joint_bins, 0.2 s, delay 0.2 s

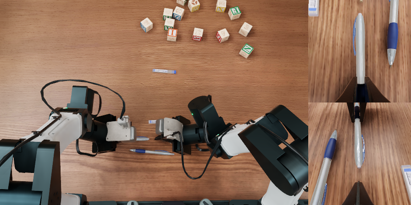R joints 35 109 28 31 -43 -37, 211 31 13, 1 82 -57, 100 -3 -3, 1. L joints -5 93 34 -30 34 85, 211 143 15, -2 -56 -83, -100 -1 3, 10. Camera 30 54 898, 32 -1 -95, -1 -100 0

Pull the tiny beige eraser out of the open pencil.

126 129 126 131 127 127 1 128 128 128 128 128 128 21
